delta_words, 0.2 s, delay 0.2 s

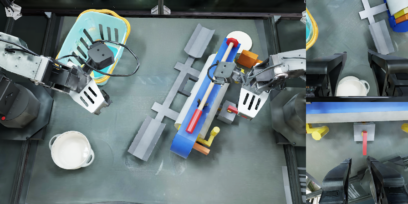R 252 703 261, -3 100 0, 46 2 89, 26. L -141 649 263, 37 92 12, 64 -17 -75, 35. Camera 855, -1 93 36, 100 1 0

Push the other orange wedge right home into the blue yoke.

R right 43 down 8 away 61 cw 1 tipright 1 open 1 L right 0 open 1
